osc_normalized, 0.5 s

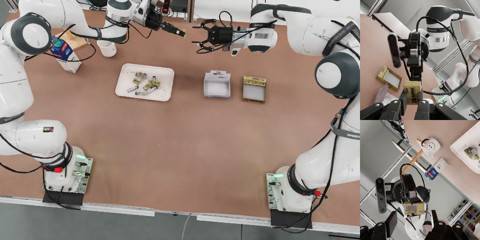R 571 -19 305, 4 99 -11, -72 -4 -69, 59. L 574 36 302, -30 -94 -15, -70 11 71, 20. Camera -210 -8 1085, 41 2 -91, 9 -100 2

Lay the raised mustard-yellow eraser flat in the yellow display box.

[0.005, 0.135, 0.010, -0.028, 0.002, -0.083, -0.36, -0.003, -0.006, 0.008, -0.014, -0.003, -0.002, 1.00]
